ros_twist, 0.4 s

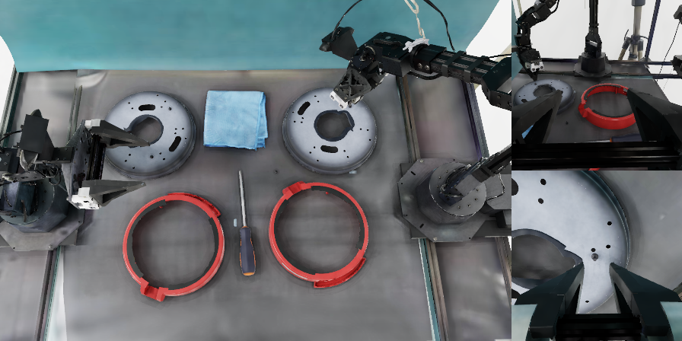R 246 -274 68, 1 1 -100, 62 -78 0, 24. L -3 173 295, -1 -100 1, -100 1 6, 69. Camera -263 -14 958, 34 -2 -94, -2 -100 1

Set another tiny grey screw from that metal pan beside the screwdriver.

right_twist: {linear: {x: -0.002, y: 0.001, z: -0.039}, angular: {x: 0.00, y: 0.00, z: 0.00}}
right_gripper: {position: 0.024}
left_twist: {linear: {x: 0.000, y: 0.000, z: 0.000}, angular: {x: 0.00, y: 0.00, z: 0.00}}
left_gripper: {position: 0.069}
